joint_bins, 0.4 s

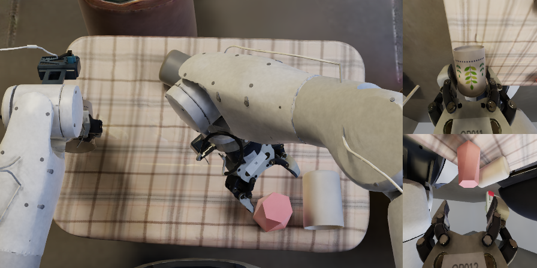R joints -2 -99 -53 -64 39 14 84, 294 -92 152, -43 -44 -79, 71 -70 1, 89. L joints 83 -83 -81 -88 79 10 -87, 399 250 95, 14 1 -99, 6 -100 0, 71. Camera 129 18 1163, 25 1 -97, 3 -100 0

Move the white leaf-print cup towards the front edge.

128 128 128 128 128 128 128 183 141 131 148 114 128 145 130 139
